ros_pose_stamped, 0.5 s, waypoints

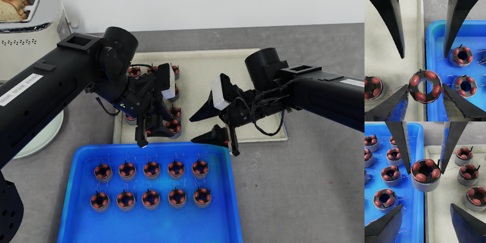R 437 -40 70, 2 84 -55, 100 -4 -2, 50. L 439 16 85, -4 -60 -80, -100 3 3, 35. Camera 74 14 604, 58 -4 -81, -7 -100 0
right_pose: {position: {x: 0.4372, y: -0.0398, z: 0.0698}, orientation: {x: -0.636, y: -0.607, z: -0.339, w: 0.336}}
right_gripper: {position: 0.0497}
left_pose: {position: {x: 0.4386, y: 0.0164, z: 0.0852}, orientation: {x: 0.663, y: -0.677, z: 0.213, w: 0.237}}
left_gripper: {position: 0.0351}

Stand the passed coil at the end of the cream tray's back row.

right_pose: {position: {x: 0.4380, y: -0.0075, z: 0.0674}, orientation: {x: -0.636, y: -0.607, z: -0.339, w: 0.335}}
right_gripper: {position: 0.0498}
left_pose: {position: {x: 0.4385, y: 0.0162, z: 0.0854}, orientation: {x: 0.663, y: -0.677, z: 0.213, w: 0.238}}
left_gripper: {position: 0.0195}
